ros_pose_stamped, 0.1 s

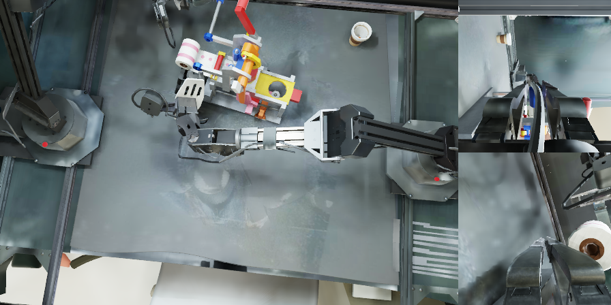R 169 161 74, 91 28 -31, 39 -28 88, 0. L 330 86 165, -15 -99 0, 0 0 100, 15. Camera -196 22 919, 19 1 -98, 9 -100 1
right_pose: {position: {x: 0.1692, y: 0.1615, z: 0.0741}, orientation: {x: 0.598, y: 0.547, z: 0.530, w: 0.250}}
right_gripper: {position: 0.0000}
left_pose: {position: {x: 0.3303, y: 0.0862, z: 0.1645}, orientation: {x: 0.705, y: -0.053, z: -0.053, w: 0.705}}
left_gripper: {position: 0.0147}

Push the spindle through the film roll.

right_pose: {position: {x: 0.1678, y: 0.1631, z: 0.0807}, orientation: {x: 0.569, y: 0.562, z: 0.528, w: 0.286}}
left_pose: {position: {x: 0.3156, y: 0.0781, z: 0.1645}, orientation: {x: 0.705, y: -0.068, z: -0.068, w: 0.703}}
left_gripper: {position: 0.0000}
